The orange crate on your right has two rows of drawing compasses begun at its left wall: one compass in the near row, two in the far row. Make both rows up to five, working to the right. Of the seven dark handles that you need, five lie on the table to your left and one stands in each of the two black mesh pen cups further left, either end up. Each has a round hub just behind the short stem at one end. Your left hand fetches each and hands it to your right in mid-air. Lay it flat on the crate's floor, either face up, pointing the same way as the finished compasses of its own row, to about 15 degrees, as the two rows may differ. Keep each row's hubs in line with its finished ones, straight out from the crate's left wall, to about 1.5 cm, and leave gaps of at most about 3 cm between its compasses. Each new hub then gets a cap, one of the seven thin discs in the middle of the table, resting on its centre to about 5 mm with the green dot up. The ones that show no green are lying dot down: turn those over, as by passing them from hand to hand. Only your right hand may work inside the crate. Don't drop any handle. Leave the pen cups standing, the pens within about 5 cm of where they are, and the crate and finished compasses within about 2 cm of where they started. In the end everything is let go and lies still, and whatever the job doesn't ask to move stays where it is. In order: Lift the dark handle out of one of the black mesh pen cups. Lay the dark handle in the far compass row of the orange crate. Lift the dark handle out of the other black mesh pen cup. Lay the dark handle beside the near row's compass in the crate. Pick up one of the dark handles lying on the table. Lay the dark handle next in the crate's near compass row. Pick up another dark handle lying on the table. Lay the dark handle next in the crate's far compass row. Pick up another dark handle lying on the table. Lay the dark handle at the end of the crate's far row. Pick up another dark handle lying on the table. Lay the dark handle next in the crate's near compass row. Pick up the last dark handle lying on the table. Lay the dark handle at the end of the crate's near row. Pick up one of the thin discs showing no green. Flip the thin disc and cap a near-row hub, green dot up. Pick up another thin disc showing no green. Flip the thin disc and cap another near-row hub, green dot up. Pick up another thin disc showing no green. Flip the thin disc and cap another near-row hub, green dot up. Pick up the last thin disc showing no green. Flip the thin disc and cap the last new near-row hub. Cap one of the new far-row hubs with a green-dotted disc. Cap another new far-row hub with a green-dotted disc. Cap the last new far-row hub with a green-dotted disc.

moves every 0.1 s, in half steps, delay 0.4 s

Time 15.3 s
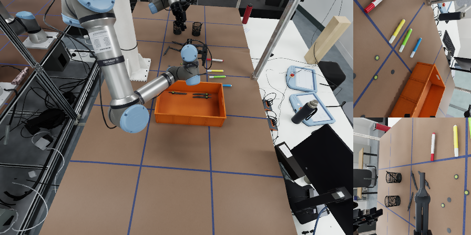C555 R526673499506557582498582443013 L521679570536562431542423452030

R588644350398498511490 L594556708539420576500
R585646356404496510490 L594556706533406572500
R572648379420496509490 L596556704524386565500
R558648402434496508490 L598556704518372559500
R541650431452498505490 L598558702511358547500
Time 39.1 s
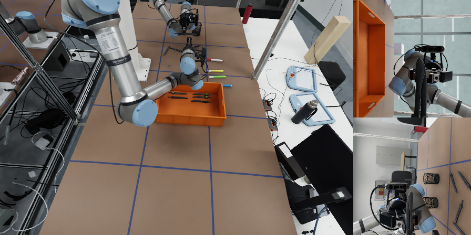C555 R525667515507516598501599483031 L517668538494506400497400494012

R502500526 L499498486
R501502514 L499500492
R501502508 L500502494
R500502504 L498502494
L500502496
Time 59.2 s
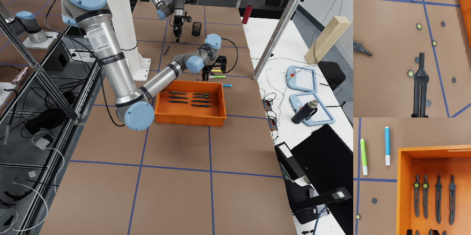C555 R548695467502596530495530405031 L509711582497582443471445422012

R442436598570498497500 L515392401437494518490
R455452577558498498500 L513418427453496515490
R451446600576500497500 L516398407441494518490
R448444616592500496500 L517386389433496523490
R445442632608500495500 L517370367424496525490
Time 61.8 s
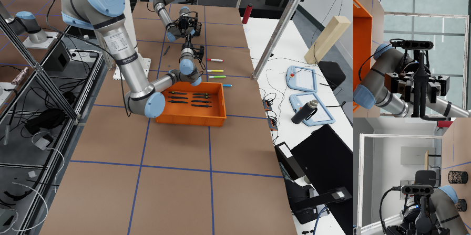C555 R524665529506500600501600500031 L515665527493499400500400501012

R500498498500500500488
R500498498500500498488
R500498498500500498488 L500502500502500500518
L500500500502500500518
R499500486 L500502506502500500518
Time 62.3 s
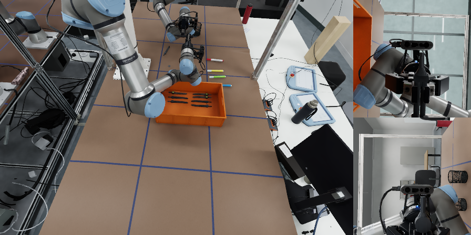C555 R524665529506500600500600500013 L515665527493499400500400501012

R500500476 L501502514502500500518
R502504442490500501490 L500504536502500502515
R504508412480500501490 L502508554504500504500
R518522375446500504490 L491528575519500513500
R532534346414500504490 L480546590534498524500
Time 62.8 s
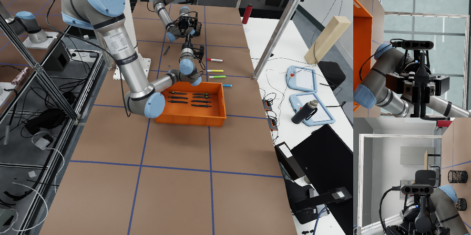C555 R524665529506500600500600500013 L515665527493500400500400500022

R546550323386500506490 L465576599555494538500
R554558316376500506490 L451598606569490549500
R542548343396500507490 L457582583559490542500
R545558337398500509490 L452592585565484546500
R549566334400500509490 L446600588571480547500
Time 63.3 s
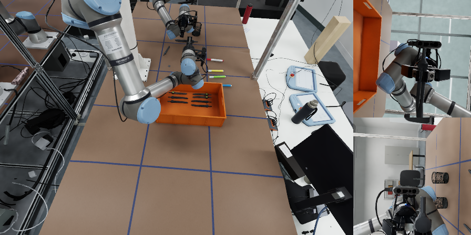C555 R527668513506525597500597475013 L513669537493509401507401491030

R541558361420498507490 L455582569557482538500
R548574350420498507490 L449592578565476542500
R555590336418498507490 L446600586569470543500
R564606323418498507490 L438612596579462545500
R570616313418498507490 L433622605585456546500
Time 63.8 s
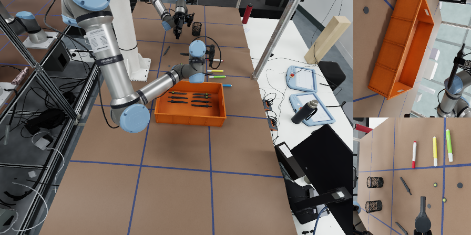C555 R534676492506569572497573431013 L507682549494538408529412462030

R572622313420498507490 L429628611589448544500
R572626315422498507490 L428630615591442540500
R563642335432498507490 L426630619592438534500
R557654358442498506490 L426630619592434530500
R539668399458498505490 L430622615588434522500
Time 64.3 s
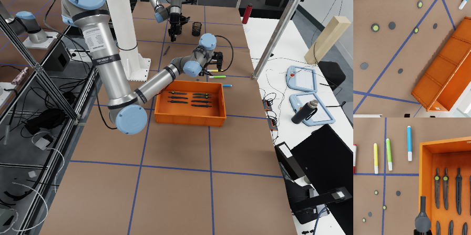C555 R544690468503593538495538408013 L499698561496569427555441441030

R526678432472498504490 L433616611583436516500
R513674461484498501490 L444598594573444509500
R507666482490498501490 L451582579562452504500
R501636490 L464560561546464501500
R500608494 L473544544534474500500
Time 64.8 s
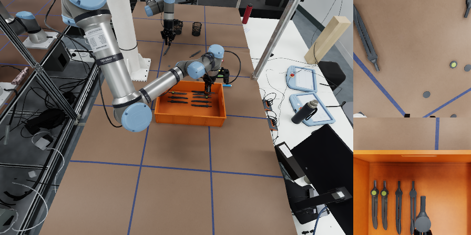C555 R554714443500600504495504400013 L487720580498596471584485447030

R498572498 L482526527522484499500
R498544498 L489516515512490499500
R500524500 L495510508506494500500
R500512502 L498506504
R500508502 L500504502
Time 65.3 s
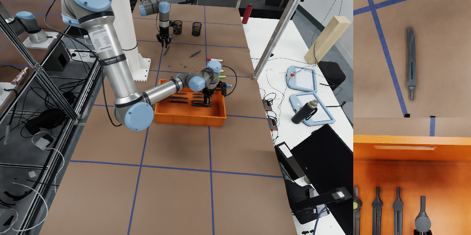C555 R555734441500600500495500400013 L481730589500600496593499463030

R500504502
R500504502
hold
hold
hold
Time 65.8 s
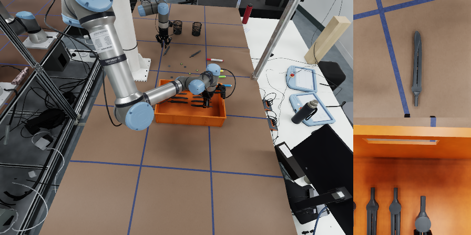C555 R554738440500600500495500400013 L480731591500600500594500466030

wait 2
R502506500 L503506508
R504514500 L505512516
R506534500 L511532539
R508550499 L518552563
R508554499 L523570575
R506554500 L526584582
R504544500 L520582565
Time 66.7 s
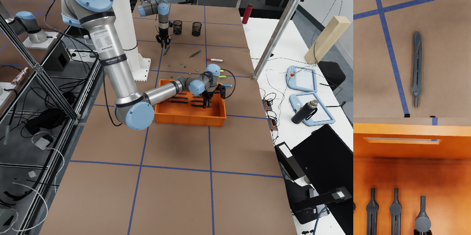C555 R555739441500600500496499400013 L481733592500600500594500466030

R502536500 L513578547
R500524500 L508562528
R500514500 L505548516
R500508500 L503532510
L500520506
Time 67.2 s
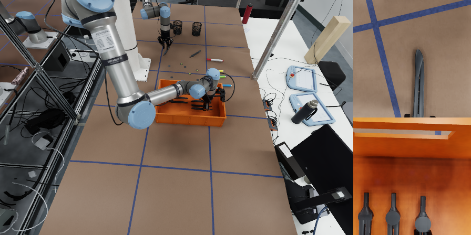C555 R556746441500600500496499400013 L483742601500600500594500466030

L500510504
L500506502
hold
hold
hold
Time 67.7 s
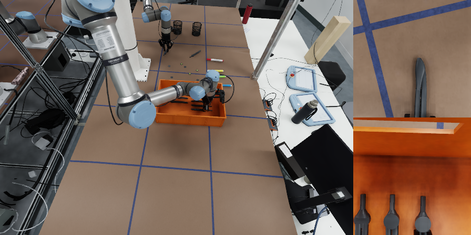C555 R556749441500600500496499400013 L484749603500600500594500466030

R500498500502500500518 L500498502500498500470
R500498500502500500518 L500498500500498500470
R500486500502500500518 L500498500500498500470
R500476498500500500518
R500440496500500500515 L500486500500500500481
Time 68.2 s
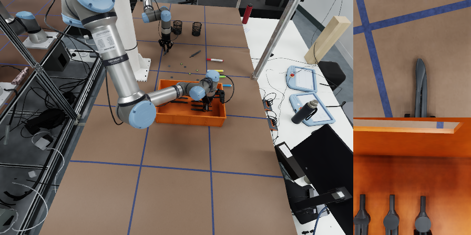C555 R556749441500600500496500400013 L484750603500600500594500467030

R500410496 L500474500500500500488
R500364496 L503442492496504500488
R500328496 L507414485490508501488
R494300506504500500500 L523382452470526500490
R487284517508500499500 L539358423450542497490
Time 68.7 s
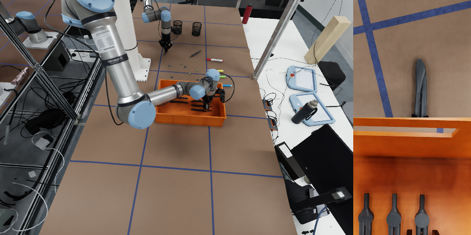C555 R556746441500600500496500400031 L484749603500600500595500467012

R472292556524500498500 L553344392427560493490
R456304591538500497500 L564336371413570486490
R442326628554500496500 L571330359404576476490
R432342653566502496500 L574328353398578469490
R425356669574502495500 L576328353397574459490
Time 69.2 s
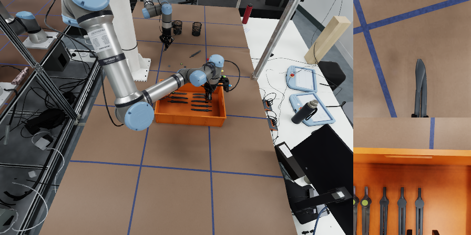C555 R555721442500600502496502400031 L487736599499599489591496459012

R420362678578500497500 L576326351395572453490
R416368684586500496500 L576326353394564445490
R414372688592500496500 L576326353394558439490
R418388682600498495500 L576326355393550431490
R431416641584498498500 L557368392418534447490
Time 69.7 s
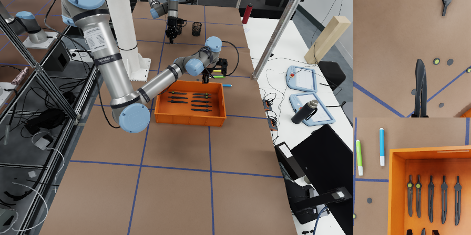C555 R548695462503595530495530405031 L497711577497582443569460439012

R431422643594498498500 L557366392418528443490
R434430647606498497500 L557368388420522443490
R436434653620498496500 L562360376414518438490
R439438660624498496500 L551382370426512447490
R441440666626498496500 L539406369441506458490
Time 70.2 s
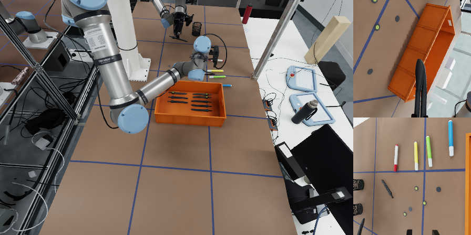C555 R536676490506570571497572430031 L509685553495539408531413461012

R452450658604498499500 L523438390462504472490
R463462643578498501500 L510464409479502483490
R477476610548498503500 L504480438489500491490
R488486587526500502500 L501490462494500496490
R496494558512500501500 L501496478
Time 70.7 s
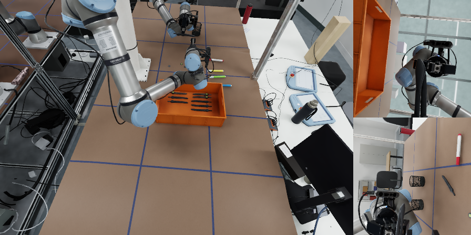C555 R530669511507527596501596473031 L516669537494507400505400493012

R498498536 L499498488
R499500520 L500500494
R501500510 L500500496
R500500506
hold
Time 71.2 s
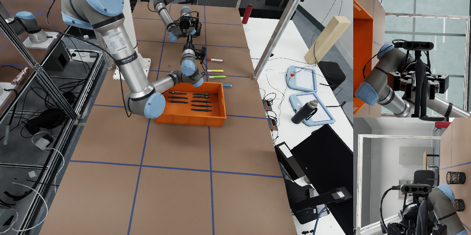C555 R526665527506501600500600499031 L517665528493500400500400500012

hold
hold
hold
R500500498500500500470
R500500498500500500470
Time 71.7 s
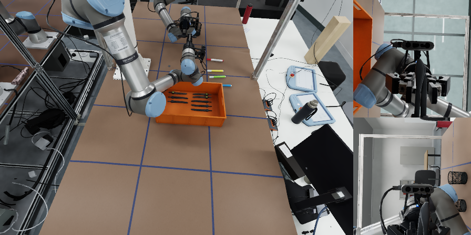C555 R526665529506500600500600500031 L517665527493500400500400500012

R500500498500500500470
hold
R500500498500500500480
R500498498502500500488
R500498498502500500488
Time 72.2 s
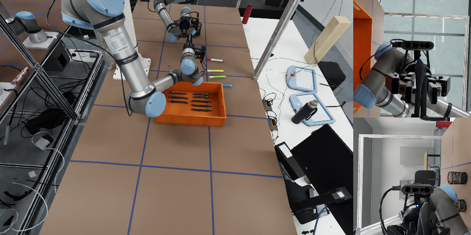C555 R526665529506500600500600500026 L517665527493500400500400500012

R500498498502500500488 L500500500502500500518
L500500500502500500518
R499498486 L501500508502500500518
R498500474 L501502516502500500518
R496506438486500501490 L505506538504500502515
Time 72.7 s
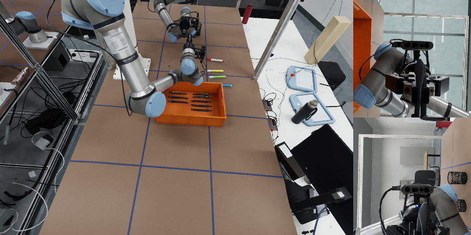C555 R526665529506500600500600500013 L517665527493499400500400501012

R494508406474500502490 L508508558506500502500
R487524369438500504490 L515532579523500510500
R483536341406500504490 L522556595539498517500
R480552325384500506490 L531588604562494528500
R480546351398500507490 L526576582554494522500
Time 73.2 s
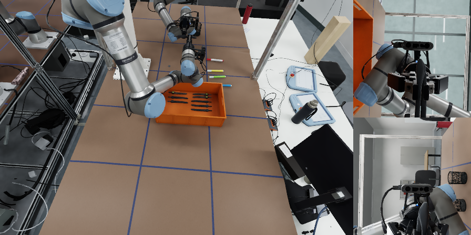C555 R526665526506501600500600499013 L517666529493501400500400499029

R478550355398500507490 L530594586566492530500
R476540377418500507490 L522570563550492521500
R475560365412498508490 L529588572560488526500
R477550389432498507490 L522566555545490519500
R475570371422498507490 L529586568560486524500
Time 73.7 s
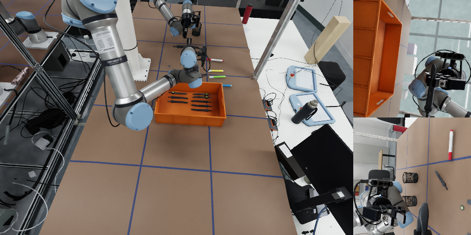C555 R524671505507544590499590456013 L520674541494521402509403479030

R479556395438498506490 L522566555545488519500
R476580375430498507490 L527584568560482522500
R474600353424498505490 L532600582572478525500
R469622334416498506490 L539620598584470526500
R466640320412498506490 L541634609594464528500
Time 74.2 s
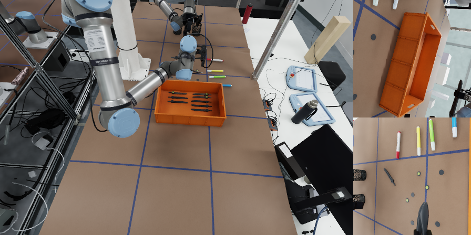C555 R522680487505577563497564423013 L524687551494547412522414453030

R467656332418498507490 L544640617598458525500
R470668350426498507490 L544644623602454523500
R476678387446498506490 L542638619597454518500
R483686421462498505490 L538630612593454514500
R489682453478500501490 L531612598581460509500
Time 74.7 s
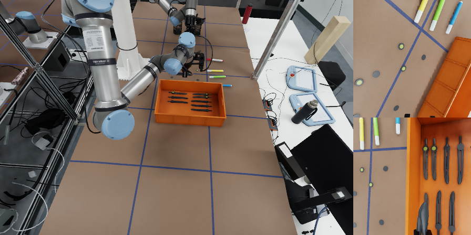C555 R518698462502597524495524403013 L530705564497579439542446427030

R492674474488500501490 L526596584570464503500
R495642486 L521574567554474500500
R496612494 L515554549540480499500
R498574496 L510534531526488500500
R498544498 L505520518516492501500
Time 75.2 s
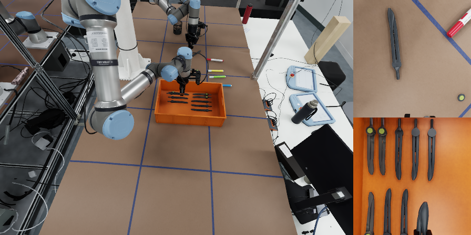C555 R515722449500600502496502400013 L536723579499598479561484423030

R498524498 L503510510508496499500
R498512500 L500506504
R500506500
R500504500
hold
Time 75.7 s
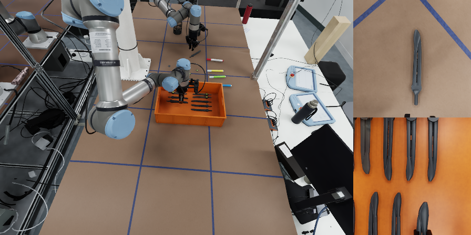C555 R515737448500600500496500400013 L538731586500600499569499427030

hold
hold
hold
hold
R500508502 L506506506
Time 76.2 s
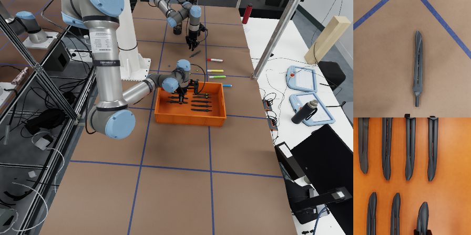C555 R515738448500600500496500400013 L538732586500600500569500428030

R502514502 L513512511
R504534502 L530532528
R506550502 L545550545
R506554500 L556568556
R504554500 L560582562500498500500
R502544500 L547582549
R502536500 L534576536
R500524500 L520560523
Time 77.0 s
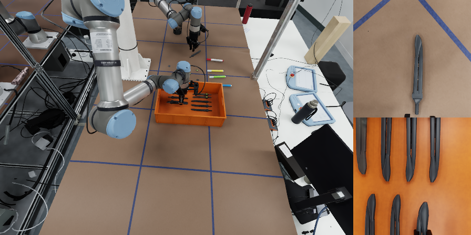C555 R515742448500600500496500400013 L541735589500600500569500428030

R500514500 L511548513
R500508500 L505530508
L502520504
L500510502
L500506500
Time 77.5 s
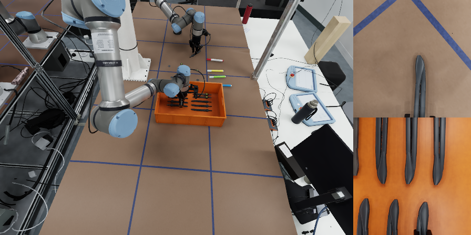C555 R516748448500600500496500400013 L547746595500600500570500428030

hold
hold
hold
R500498500500500500518 L500498500500500500470
R500498500500500500518 L500498500500500500470
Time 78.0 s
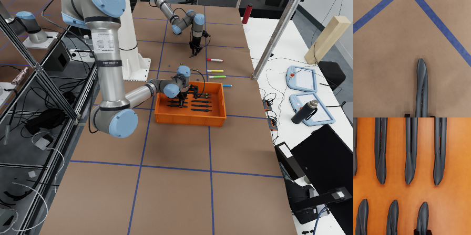C555 R516749448500600500496500400013 L548750596500600500570500428030

R500486500500500500518 L500498500500500500470
R500474500500500500518
R500436500500500500515 L500484500500500500481
R500404498 L500472500500500500488
R500356496 L497434490494504500488
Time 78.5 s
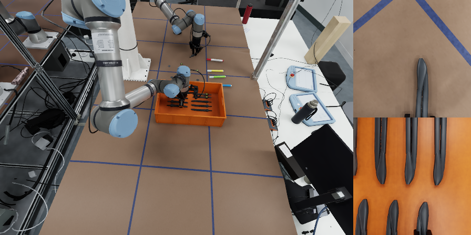C555 R516749448500600500496500400014 L548750596500600500570500428024

R500320496 L493402482486508501488
R501292510508500499500 L477368449462520501490
R504278524514500499500 L459344421438532500490
R508284566534500498500 L444326389416544496490
R515294603550500497500 L433316372399552491490
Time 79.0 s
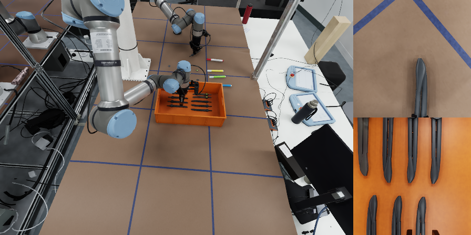C555 R516738449500600500496500400031 L547746595500600499569499428012

R519310639568500495500 L424310361391554483490
R523322665582500494500 L420306359386554478490
R524332683594500494500 L416304359384552470490
R525340691604500493500 L417306361381548464490
R524360685608500495500 L415306361381542458490
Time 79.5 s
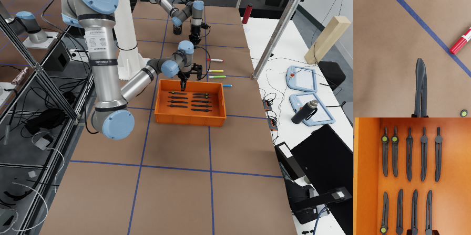C555 R517707455501599512495512401031 L542724581499594466556473422012

R516392645590498496500 L433352394408530468490
R514406641596498496500 L433350394408526466490
R509428608578498497500 L451394427434516476490
R508438616590498498500 L448384415428514471490
R510442624602498497500 L445370401419512465490
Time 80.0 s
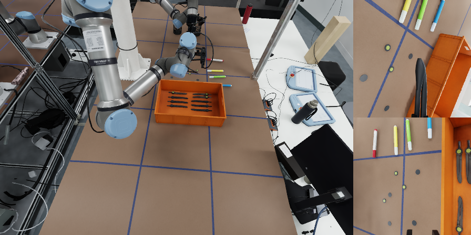C555 R522683483505582557496557418031 L530695559496559419529423443012

R511446640612498496500 L450384385428508469490
R512446652620498496500 L455400375436506472490
R510456648598498497500 L467432390457502483490
R505466638576498499500 L478460407473502490490
R503478610546500501500 L488478437486500495490
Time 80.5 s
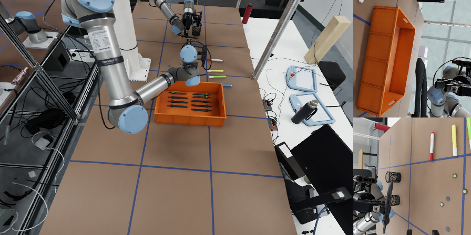C555 R524672502506548587498588452031 L522676544494522403510403477012

R502488588526500500500 L493490460494500496490
R502494560514500501500 L497496478
R501498538506500500500 L497498490
R501498520 L500500494
R501500510
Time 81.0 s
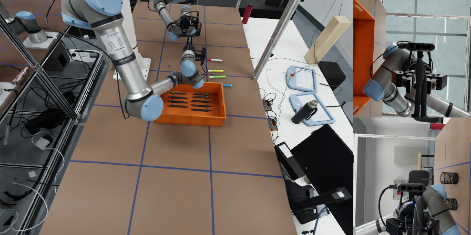C555 R526666523506504600500600496031 L517666529493501400500400499012

R500500504
hold
hold
hold
R500500500500500500470
